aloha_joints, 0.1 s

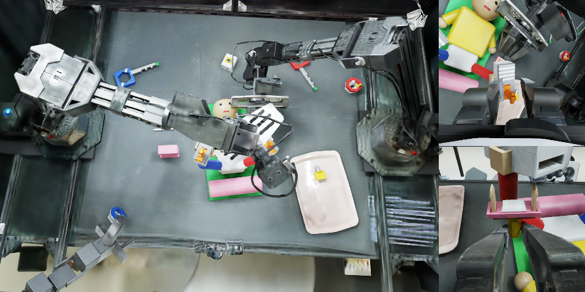R joints -26 38 7 63 101 -141, -29 -83 95, -98 -6 -17, -6 100 1, 11. L joints -16 24 -28 24 78 31, -61 -59 224, 30 -35 -89, 57 -68 46, 24. Camera -292 25 909, 28 0 -96, 5 -100 1
[-0.287, 0.416, -0.497, 0.413, 1.367, 0.546, 0.34, -0.446, 0.656, 0.129, 1.098, 1.766, -2.467, 0.16]

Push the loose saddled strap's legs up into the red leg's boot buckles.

[-0.292, 0.419, -0.498, 0.420, 1.363, 0.539, 0.32, -0.449, 0.653, 0.146, 1.087, 1.767, -2.470, 0.00]
